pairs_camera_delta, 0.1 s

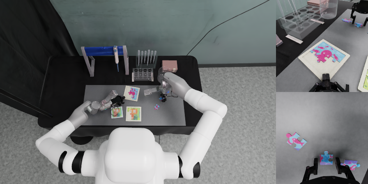R 183 41 1241, 0 38 93, -11 -92 37, 40. L -108 44 1244, 73 -28 62, 56 77 -30, 0. Camera 1186, 1 -38 -93

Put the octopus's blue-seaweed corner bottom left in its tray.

R: position x=-1 y=+4 z=+7 rotation rx=-0.1 ry=+0.0 rz=-0.1 grip=+1 | L: position x=+0 y=+0 z=+0
